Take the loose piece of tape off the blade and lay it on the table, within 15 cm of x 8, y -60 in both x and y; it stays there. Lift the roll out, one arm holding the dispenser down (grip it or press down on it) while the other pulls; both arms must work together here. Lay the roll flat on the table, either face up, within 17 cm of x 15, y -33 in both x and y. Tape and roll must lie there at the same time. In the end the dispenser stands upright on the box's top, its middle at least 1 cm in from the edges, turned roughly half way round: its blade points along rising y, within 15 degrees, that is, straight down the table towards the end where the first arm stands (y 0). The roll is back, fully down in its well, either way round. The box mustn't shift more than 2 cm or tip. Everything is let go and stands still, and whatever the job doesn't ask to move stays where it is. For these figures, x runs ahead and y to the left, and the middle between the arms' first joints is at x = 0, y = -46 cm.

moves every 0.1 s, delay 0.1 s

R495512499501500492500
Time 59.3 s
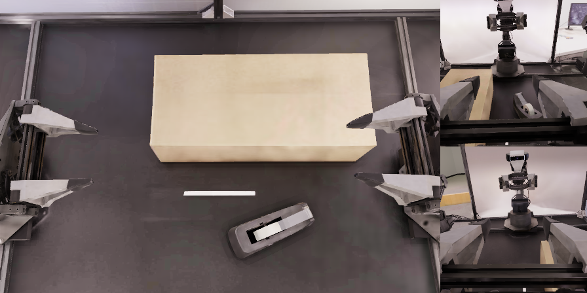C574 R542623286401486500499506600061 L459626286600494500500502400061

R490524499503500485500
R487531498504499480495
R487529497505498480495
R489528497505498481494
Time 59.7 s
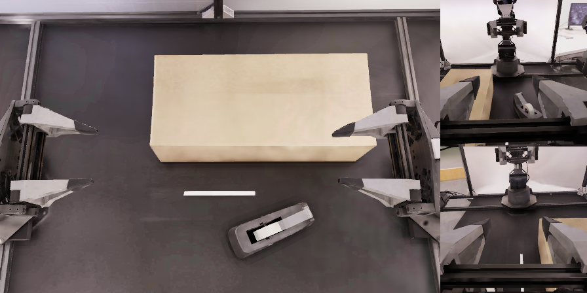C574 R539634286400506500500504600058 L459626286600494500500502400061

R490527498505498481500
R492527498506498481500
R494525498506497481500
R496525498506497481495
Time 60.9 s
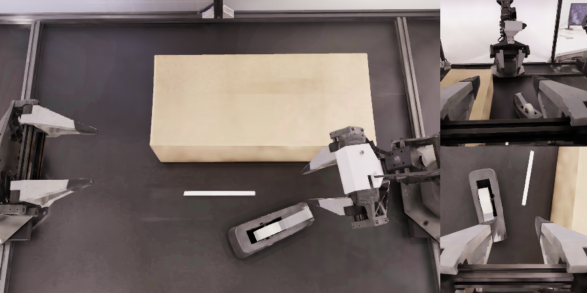C574 R538669283434575494483493598043 L459626286600494500500502400061

R498514490501491486495
R498509492500493490500
R495505492500493493500
R493503493500494495500
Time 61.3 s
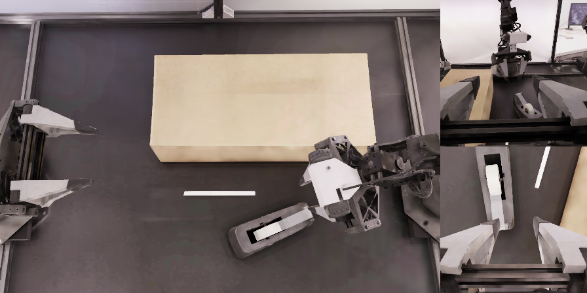C574 R539675281448585490474496597039 L459626286600494500500502400061

R492501493500495497500
R492500493500495498500
R493500493500495498500
R494500493499495498500
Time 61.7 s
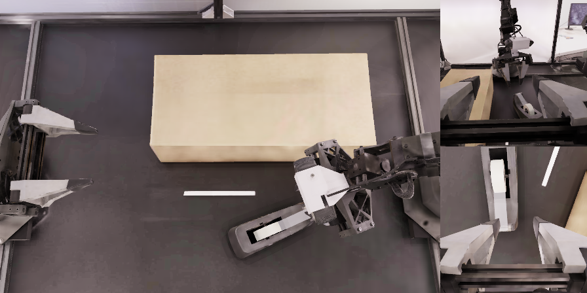C574 R538679279456589487469498595039 L459626286600494500500502400061

R493499493499495498500
R494497495500496500500
R495495497
R496494497
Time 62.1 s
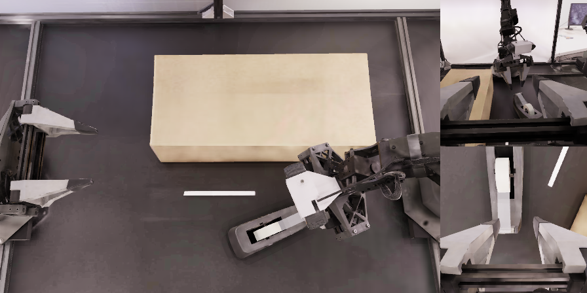C574 R538681278460591485465500594039 L459626286600494500500502400061

R496493497
R495493497
R496493497
R496493497
R496493498
R496493497
R496493497
R495493497
R496493497
R496493498
R497504492
R498515488500499502500
R500514489
R502514490
